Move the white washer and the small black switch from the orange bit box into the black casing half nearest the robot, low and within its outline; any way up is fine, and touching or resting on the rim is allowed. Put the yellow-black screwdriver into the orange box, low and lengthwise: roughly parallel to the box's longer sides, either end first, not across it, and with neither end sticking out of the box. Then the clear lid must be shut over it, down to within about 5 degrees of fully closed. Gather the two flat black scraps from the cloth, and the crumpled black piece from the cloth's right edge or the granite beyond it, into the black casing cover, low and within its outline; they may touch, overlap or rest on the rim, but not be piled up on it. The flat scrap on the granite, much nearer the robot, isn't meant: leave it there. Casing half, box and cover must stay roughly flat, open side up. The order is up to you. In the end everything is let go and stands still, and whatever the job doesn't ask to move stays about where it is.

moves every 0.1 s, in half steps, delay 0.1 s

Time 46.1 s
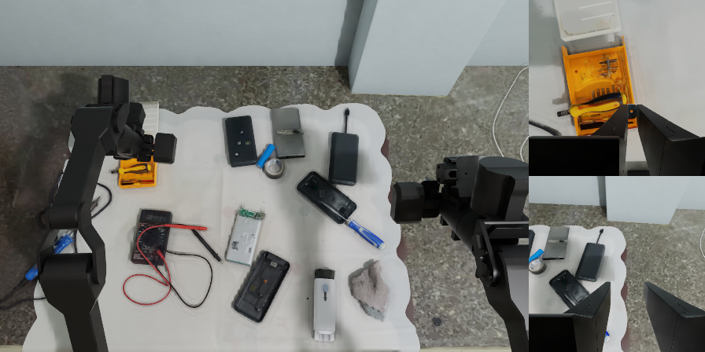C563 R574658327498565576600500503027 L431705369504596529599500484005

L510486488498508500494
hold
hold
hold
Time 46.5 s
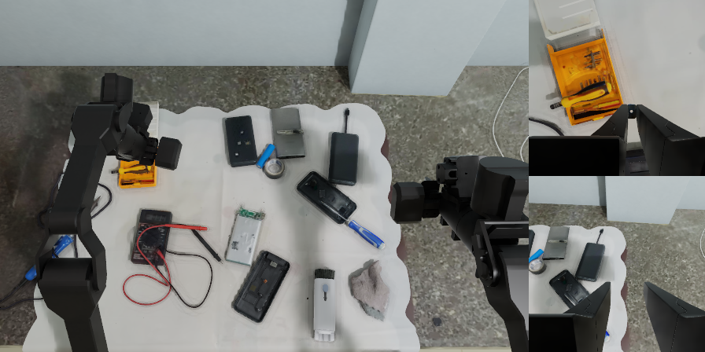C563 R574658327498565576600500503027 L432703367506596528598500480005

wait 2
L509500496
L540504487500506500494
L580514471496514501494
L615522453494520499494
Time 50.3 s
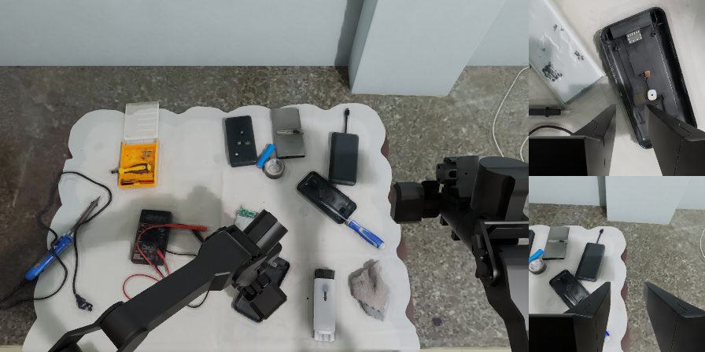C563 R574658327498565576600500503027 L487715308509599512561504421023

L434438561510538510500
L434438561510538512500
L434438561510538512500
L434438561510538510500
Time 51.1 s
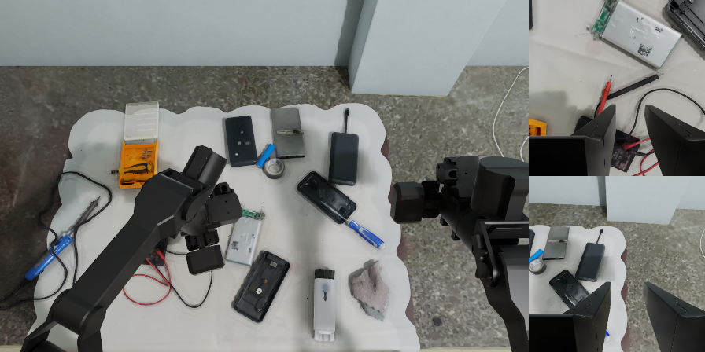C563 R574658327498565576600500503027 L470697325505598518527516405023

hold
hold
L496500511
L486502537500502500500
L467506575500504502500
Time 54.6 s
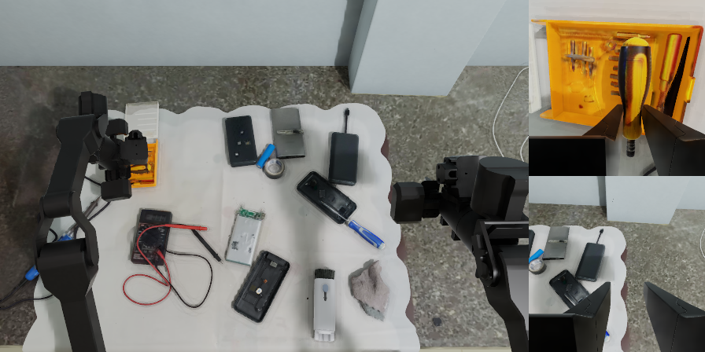C563 R574658327498565576600500503027 L417725373506598518514517403013

L497466507
L496464511
L498478511499458492490
L498494502495416483490
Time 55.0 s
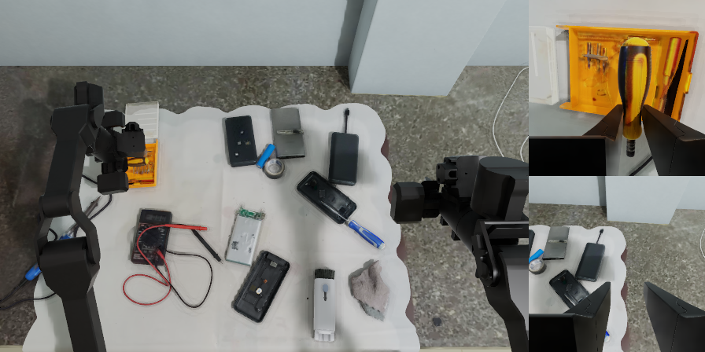C563 R574658327498565576600500503027 L417718375505598519521517404013

L498502500494394477490
L500500500493396475490
L500500500493398475490
L500500500493396475490
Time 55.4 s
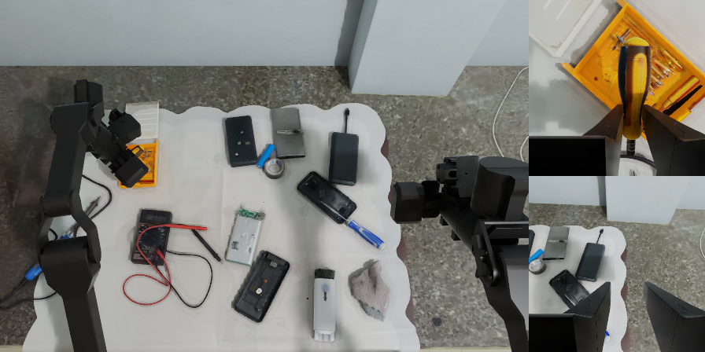C563 R574658327498565576600500503027 L415719374506598518583505444013

L498502500492396477490
L498502500492396477490
L498502500495438485490
L498500500499480494490
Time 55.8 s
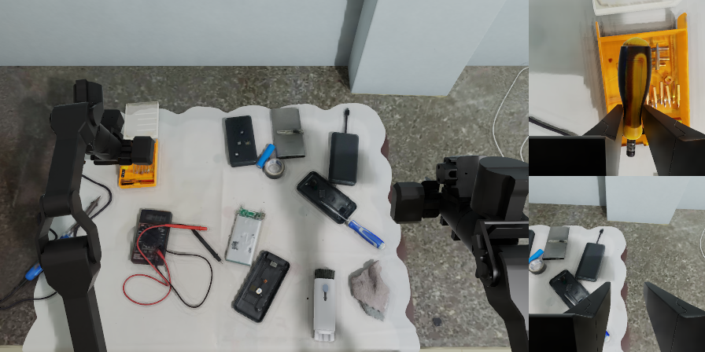C563 R574658327498565576600500503027 L414720372507598519599491508013

hold
hold
hold
L498508502499498504490
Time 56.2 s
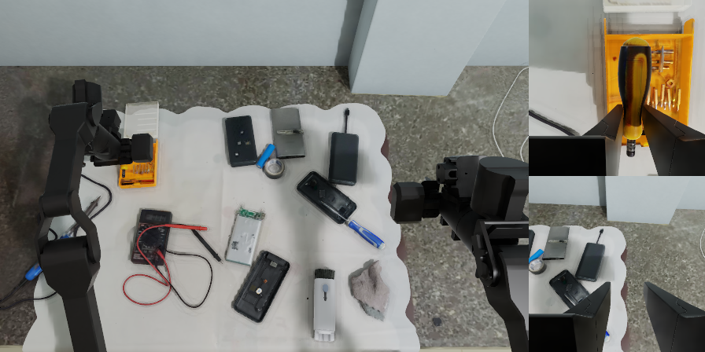C563 R574658327498565576600500503027 L414720372507598519600492505013

L501524504498496513490
L501526504499496514490
L498518502499496508490
hold
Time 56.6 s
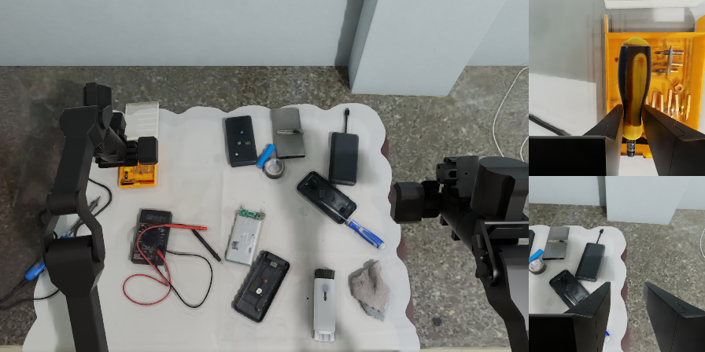C563 R574658327498565576600500503027 L414723372500598518600499507013

hold
hold
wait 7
L500510500
L502526500
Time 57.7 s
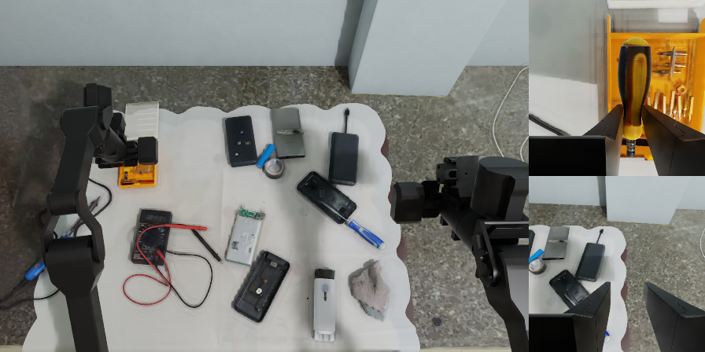C563 R574658327498565576600500503027 L414724372500598518600499508013

L500532498
L500518498
hold
hold
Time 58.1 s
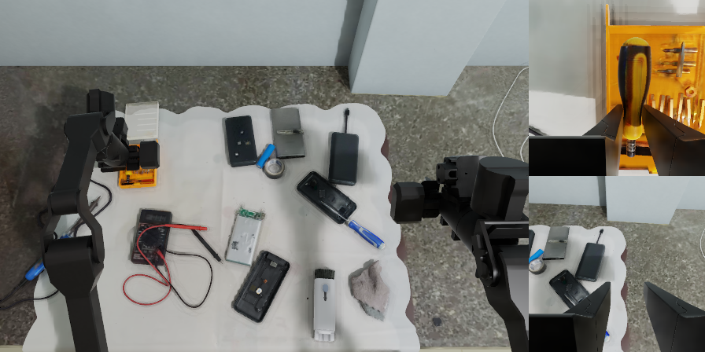C563 R574658327498565576600500503027 L414727372500598519600499508013

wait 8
L500500500500500500514
L500500500500500500507
L500494500500500500506
L500486502500500500493
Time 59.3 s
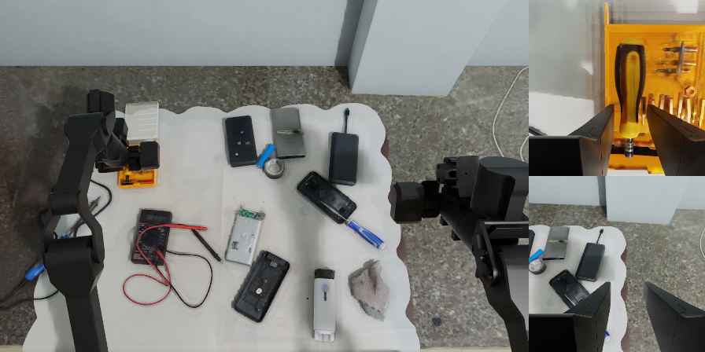C563 R574658327498565576600500503027 L414727372500598518600499508015

L500464502
L500446502504500501500
L501444530521500502500
L504448558535500502500
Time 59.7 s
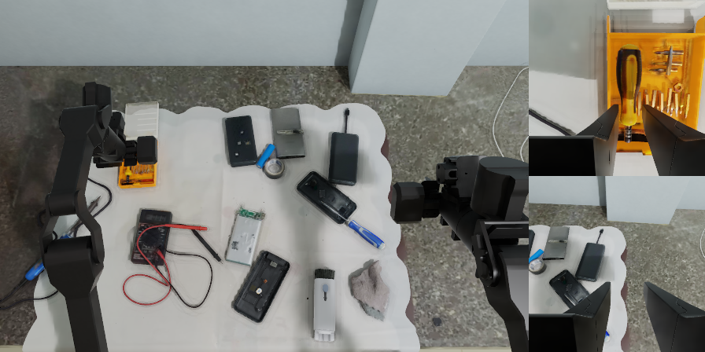C563 R574658327498565576600500503027 L414719374499597523600499508019

L507452570541500503500
L505452570541498503500
L505452570541498503500
L505450572541500503500
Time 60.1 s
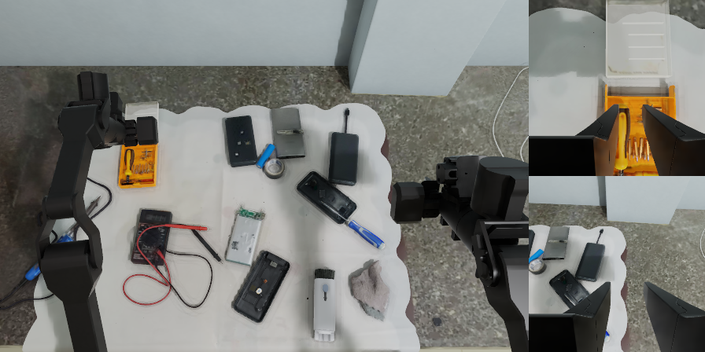C563 R574658327498565576600500503027 L414710388497587549600499508019

L502470542525500504500
L501488514508500501500
hold
hold
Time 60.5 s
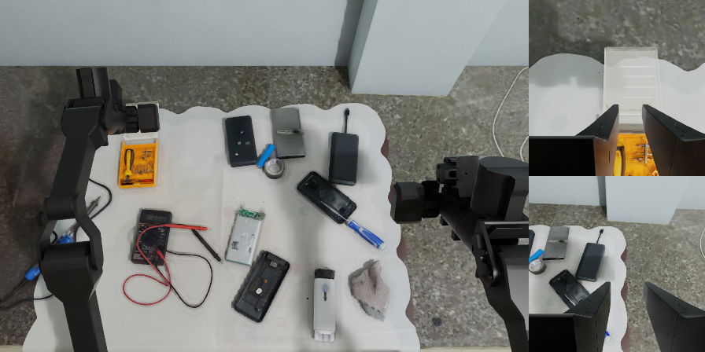C563 R574658327498565576600500503027 L415707394496581558600499508019

hold
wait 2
L502506510504500501500
L501522538513500502500
L502544567521500502500
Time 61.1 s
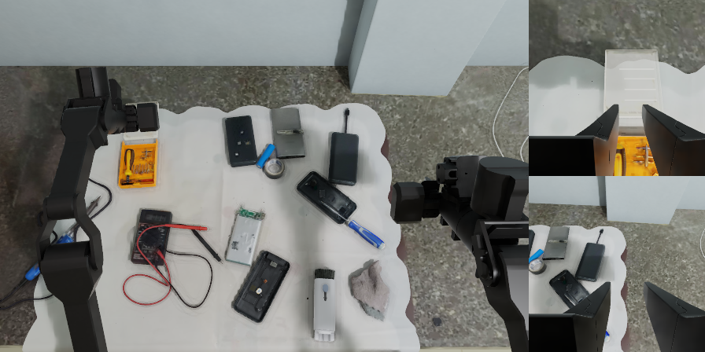C563 R574658327498565576600500503027 L415708397496579561600499508019

L505560584525500502500
L505562582527498501500
L506550568525498502500
L506534542516500501500
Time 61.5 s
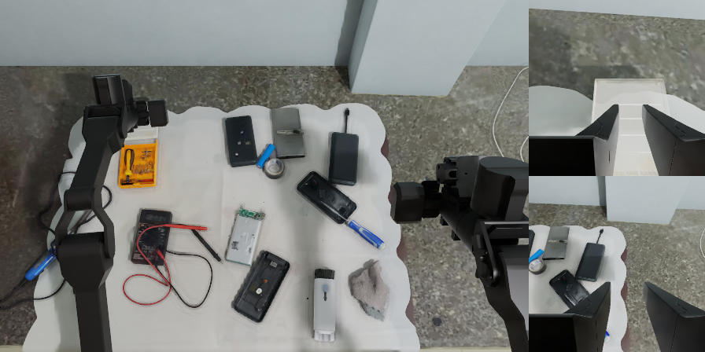C563 R574658327498565576600500503027 L416720412495567574600498509019

L503512518506500501500
L501502504
hold
hold
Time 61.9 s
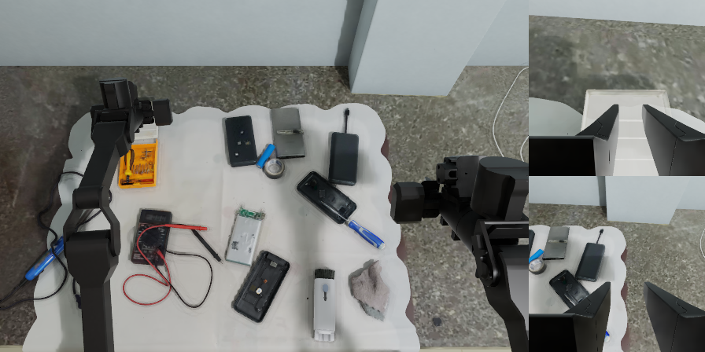C563 R574658327498565576600500503027 L416722414494565576600499509019

hold
L500502500500500500540
L500498500500500500540
L500502500500500500538
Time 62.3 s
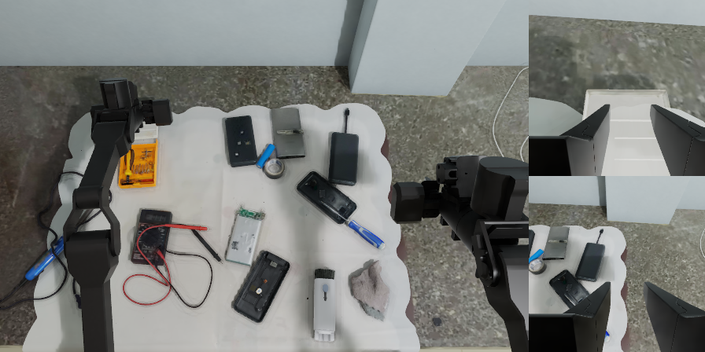C563 R574658327498565576600500503027 L416722414494565576600499509054

L498506502500500500516
L498510502
L501510504
L500506502
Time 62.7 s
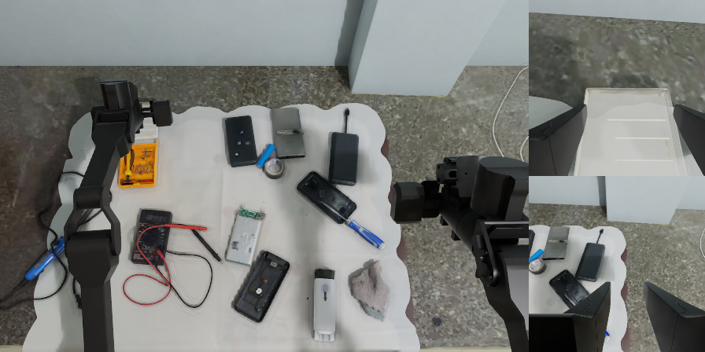C563 R574658327498565576600500503027 L416723415494565576600499509070

L500504502
L500506502
L500508502
L498510502500502500500
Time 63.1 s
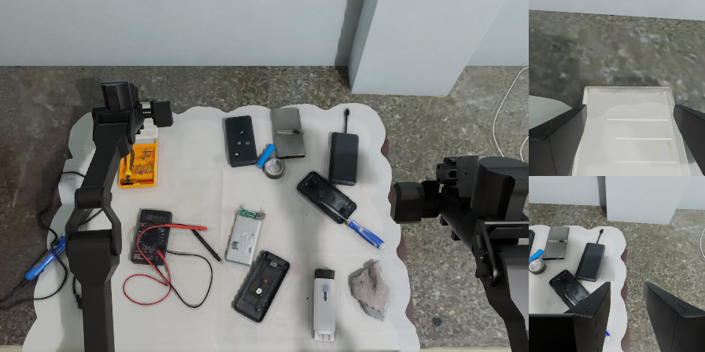C563 R574658327498565576600500503027 L416725415494565576600499509070

L501504504
L500504502
L500506500
L502508500
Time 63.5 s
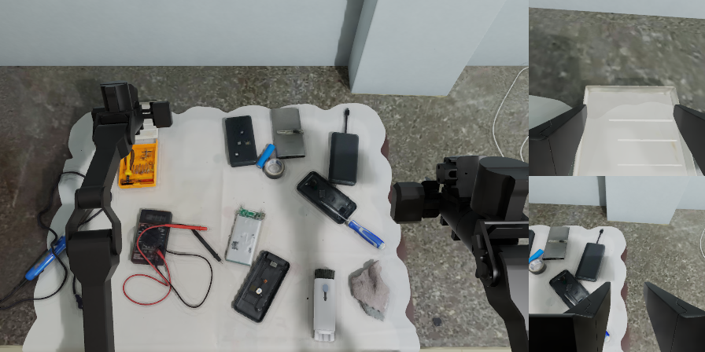C563 R574658327498565576600500503027 L415725415495565576600498509070

L500500500
hold
hold
hold
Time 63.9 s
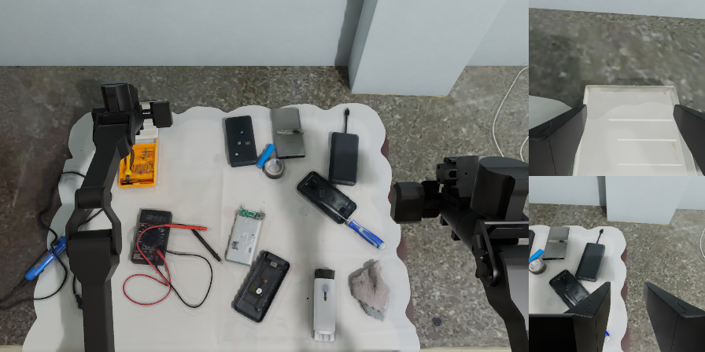C563 R574658327498565576600500503027 L415725415495565576600498509070

hold
L502502500
L502502502
L502506502
L502510500
L502510500
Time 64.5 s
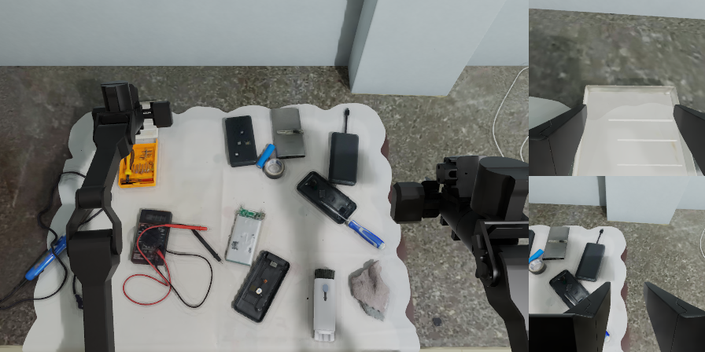C563 R574658327498565576600500503027 L416725416494564576600498509070

L500500500
L500500500
hold
L502504500
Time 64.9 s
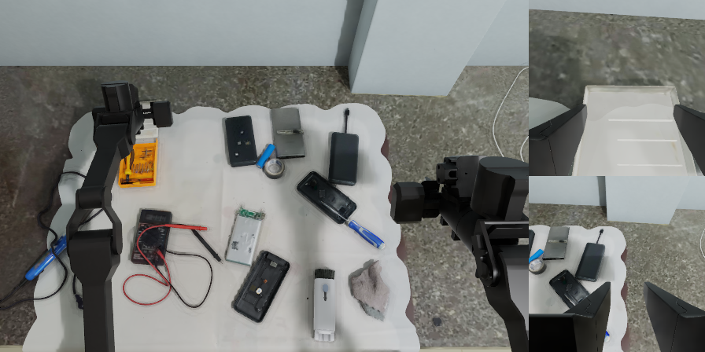C563 R574658327498565576600500503027 L416725416495564576600498508070

hold
L502498498
L500492498
L504496499
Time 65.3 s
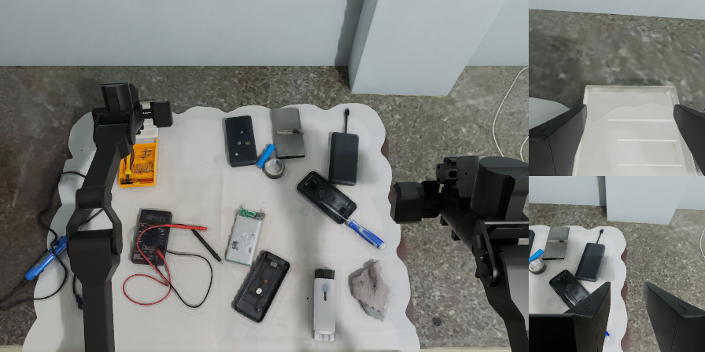C563 R574658327498565576600500503027 L416725416495565576600498508070

L506496501
L504494501
L502494502
L500494502
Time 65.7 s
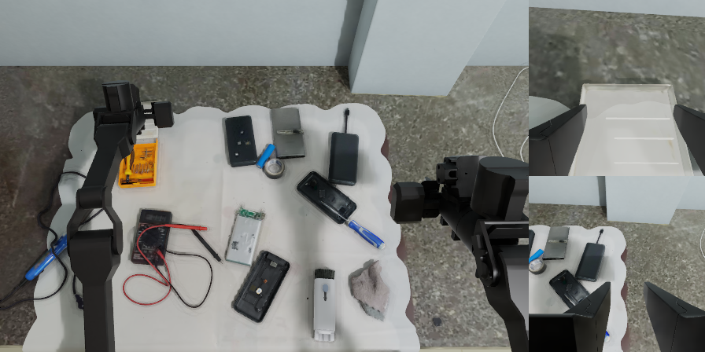C563 R574658327498565576600500503027 L417726415495565576600498508070

L500496500
L500496500
L500496500
hold
hold
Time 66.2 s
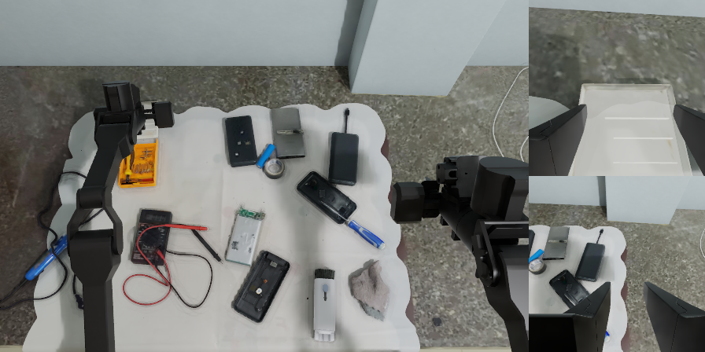C563 R574658327498565576600500503027 L417725415495565576600498508070

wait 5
L498500500
hold
hold
hold
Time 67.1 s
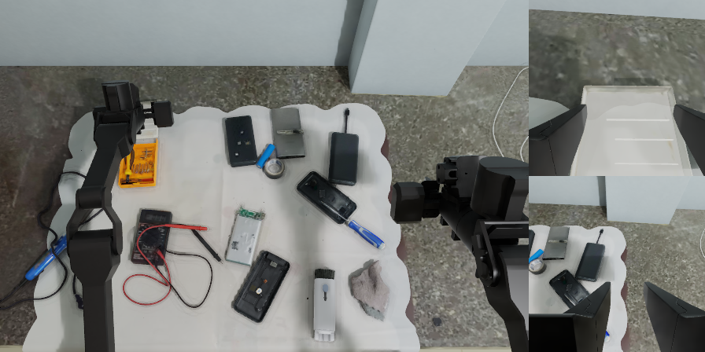C563 R574658327498565576600500503027 L416725415495565576600498508070

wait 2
L500504500
L498506500
L498508500
L498508500
L498508500
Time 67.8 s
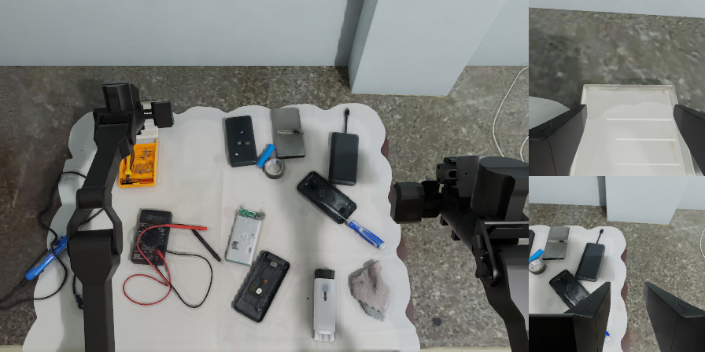C563 R574658327498565576600500503027 L416726416495565576600498508070

L500510498
L500510498
L500510500
L498510500
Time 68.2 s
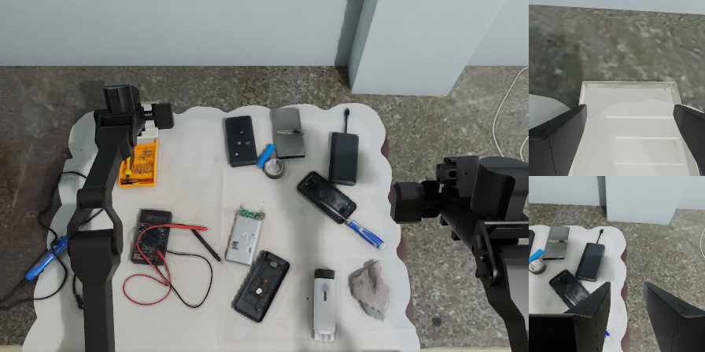C563 R574658327498565576600500503027 L416727416495565576600498508070

L500510498
L500500500
L500500500
hold
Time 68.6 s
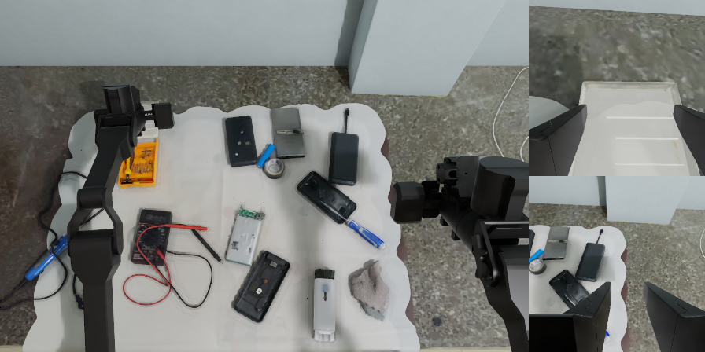C563 R574658327498565576600500503027 L416727416495565576600498508070

hold
hold
L498502500502500500506
L500500500502500500506
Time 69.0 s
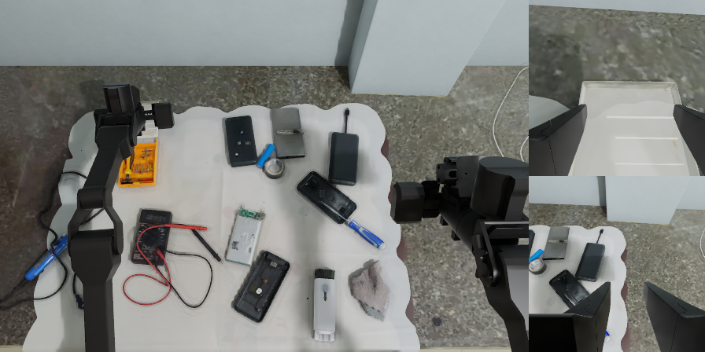C563 R574658327498565576600500503027 L416727416495564576600498508071

hold
L500500498
hold
hold
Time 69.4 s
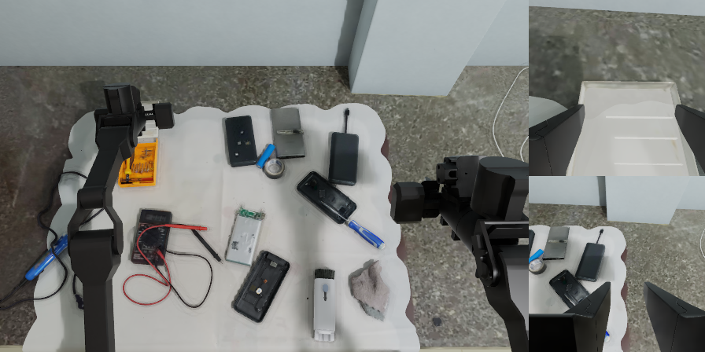C563 R574658327498565576600500503027 L416727416495564576600498508073

hold
hold
L500502488492500499500
L502502475486500499500
L501502471484500499500
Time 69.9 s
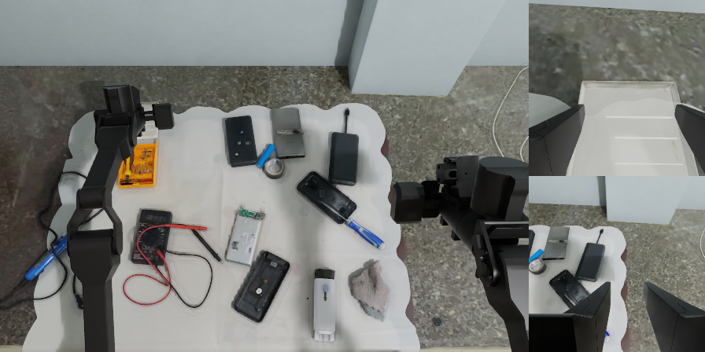C563 R574658327498565576600500503027 L416727413495568573600498508073

L502504479488500500500
L513492492494508501500
L524484500498518500500
L533476500500524500500
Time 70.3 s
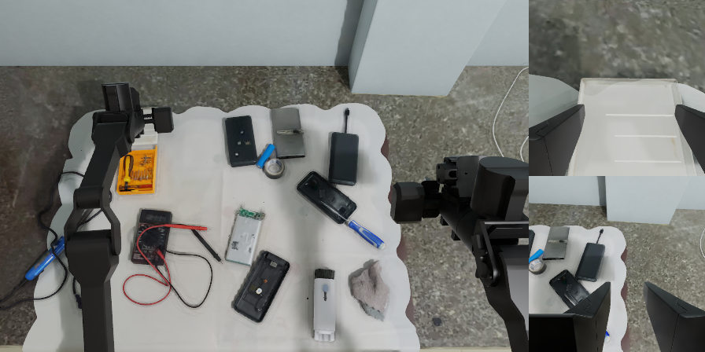C563 R574658327498565576600500503027 L418727411499572569600498503073

L536474498500526502500
L526480497500518502500
L516486499502510500500
L510492500502506500500
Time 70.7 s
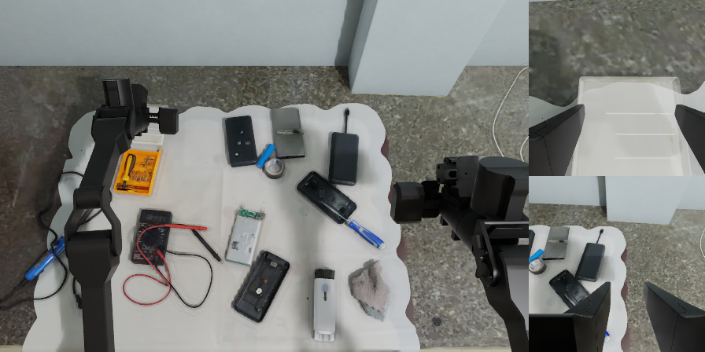C563 R574658327498565576600500503027 L424724411508572568599499490073

L508492499500506500500
L508492501500508500500
L510490500502508502500
L508490501502506502500
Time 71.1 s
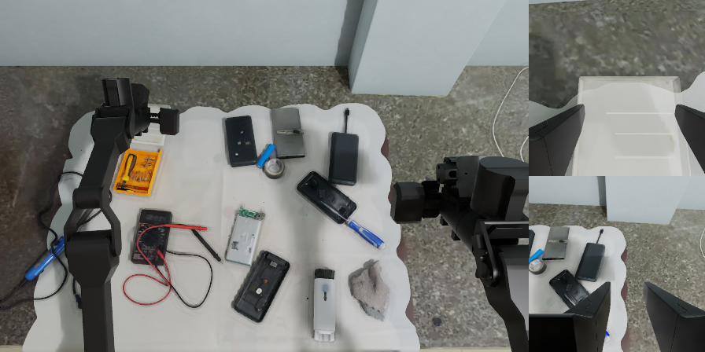C563 R574658327498565576600500503027 L425723410511572568599498486073

L510492498500506500500
L508490501
L506492501
L500492502
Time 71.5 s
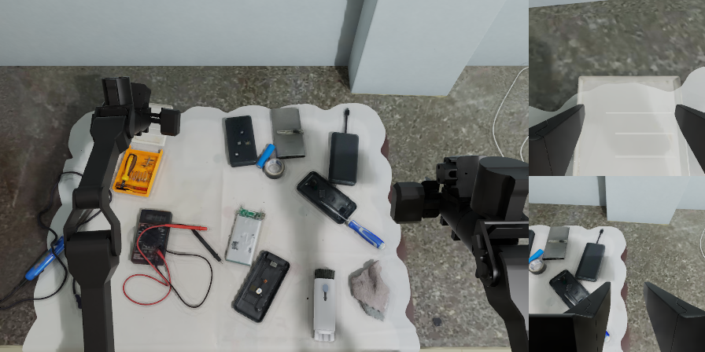C563 R574658327498565576600500503027 L426722410513573568599498483073

L502494502
L500494502
L502494502
L500494502
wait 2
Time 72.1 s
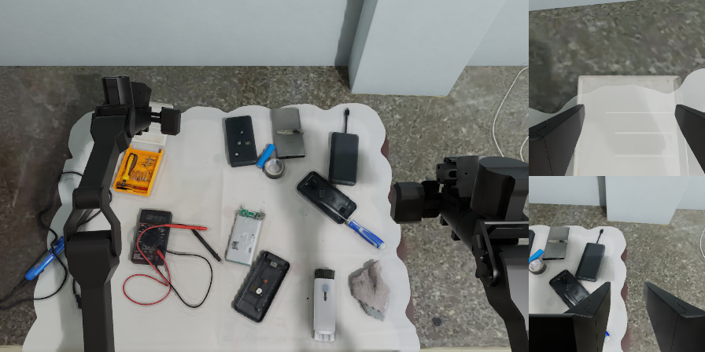C563 R574658327498565576600500503027 L427722410513572568599498483073

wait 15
L502488498
L499476492
L498468488
L496470487502502500500
L498472486516502497500
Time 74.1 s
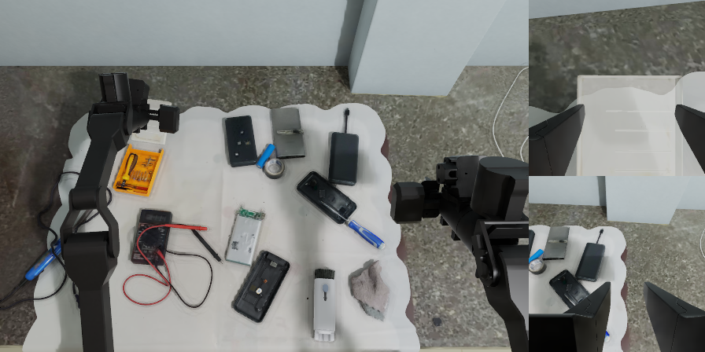C563 R574658327498565576600500503027 L427716409513572568598498483073

L497474484530500495500
L498478488537500493500
L500476490537500493500
L500476490537500493500
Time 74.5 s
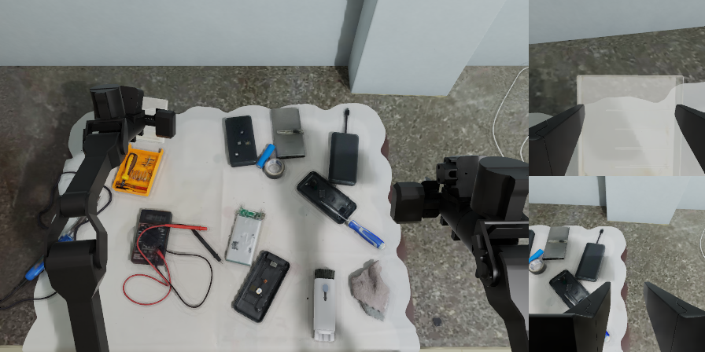C563 R574658327498565576600500503027 L426711406516554583598499482073

L498478490537500493500
L498480488537500493500
L498478488537500493500
L497482482535502494500
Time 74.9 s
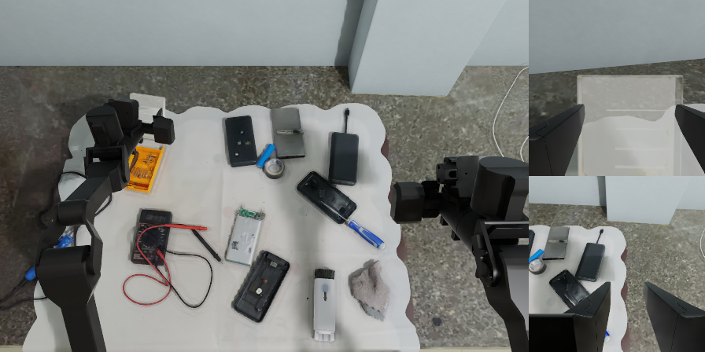C563 R574658327498565576600500503027 L426707404518530594598499482073

L496486480533502494500
L497494484524500496500
L498496486520500496500
L497494484520500496500
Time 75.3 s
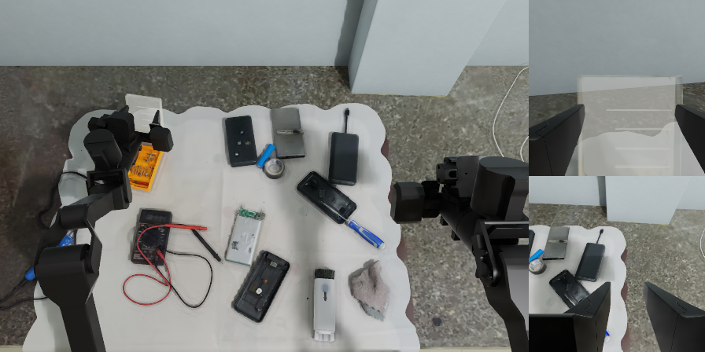C563 R574658327498565576600500503027 L425704401519511598598500481073

L497496484519500494500
L498498486515500495500
L498498488514500498500
L498498488514500498500
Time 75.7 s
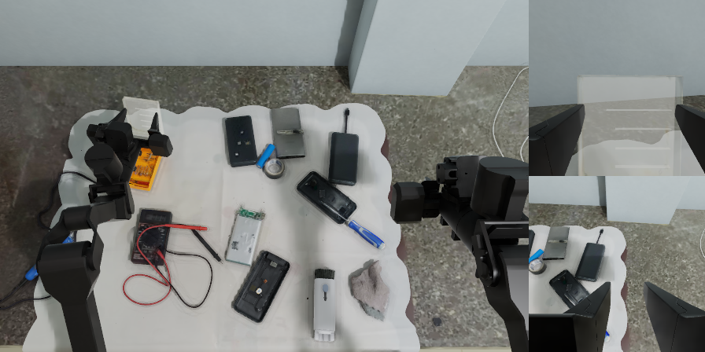C563 R574658327498565576600500503027 L425703398519499598598500481073

L498500488514500498500
L498502490512500498500
L498502490512500498500
L498502490510500498500
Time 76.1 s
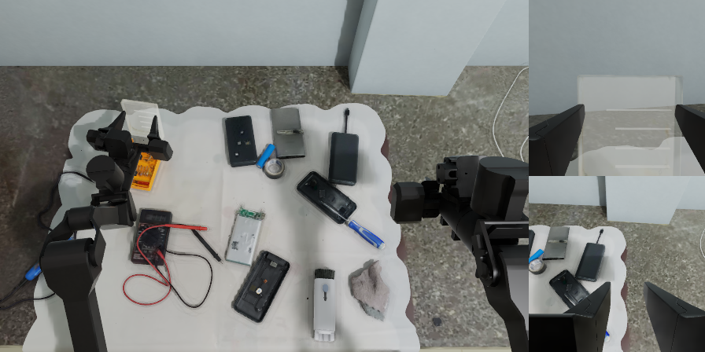C563 R574658327498565576600500503027 L424703396519490598598500481073

L499502492506500499500
L497502494
L499504492502502498500
L496504491504500499500
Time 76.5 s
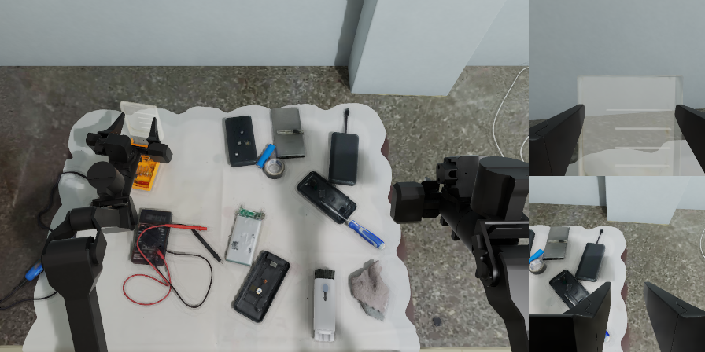C563 R574658327498565576600500503027 L424702395519486597598500481073

L498504490
L499506492502500500500
L499506492
L498506490502500498500
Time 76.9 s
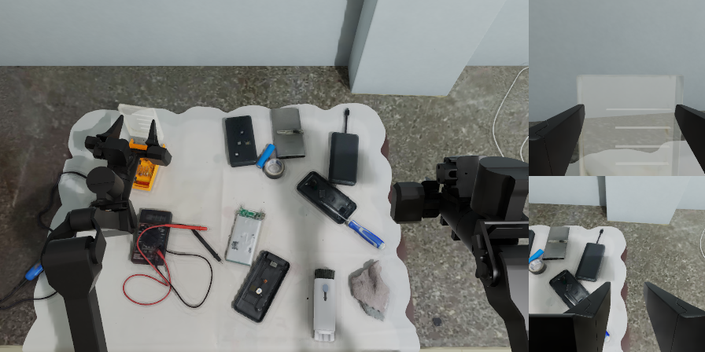C563 R574658327498565576600500503027 L424702393519483597598500481073

L499506494
L500506498
L500506500
L498504500
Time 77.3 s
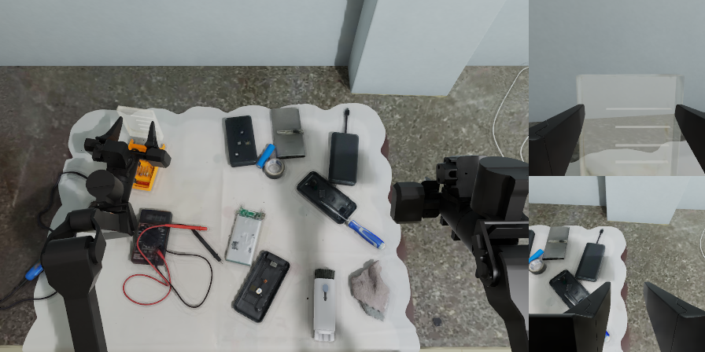C563 R574658327498565576600500503027 L423702392518482597598499481073

L500504500
L500504500
L500504500
L500504500
hold
L500502500500500500483
L500502500500500500483
L500502500500500500492
L500494500502500502508
